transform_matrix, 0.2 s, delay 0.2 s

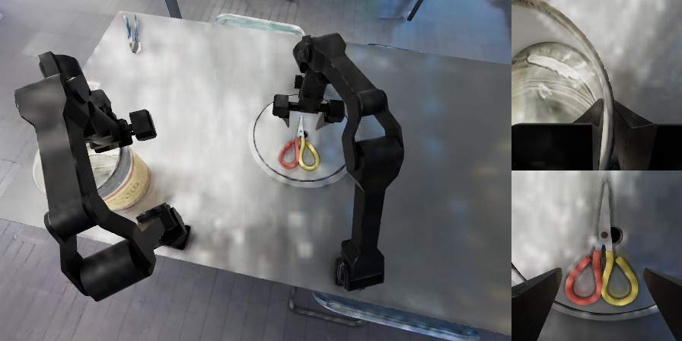R 371 -54 74, -11 1 -99, 9 -100 -2, 78. L 166 372 176, 21 22 -95, 53 -84 -8, 3. Camera -49 -9 685, 38 9 -92, 20 -98 -1
right matrix: 0.990 0.090 -0.108 0.371 0.092 -0.996 0.012 -0.054 -0.106 -0.022 -0.994 0.074; gripper: 0.078
left matrix: 0.822 0.531 0.205 0.166 0.491 -0.844 0.216 0.372 0.288 -0.077 -0.955 0.176; gripper: 0.003

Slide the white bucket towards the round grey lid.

right matrix: 0.990 0.090 -0.109 0.370 0.092 -0.996 0.012 -0.054 -0.107 -0.022 -0.994 0.074; gripper: 0.079
left matrix: 0.818 0.534 0.213 0.167 0.491 -0.842 0.224 0.371 0.299 -0.079 -0.951 0.177; gripper: 0.000
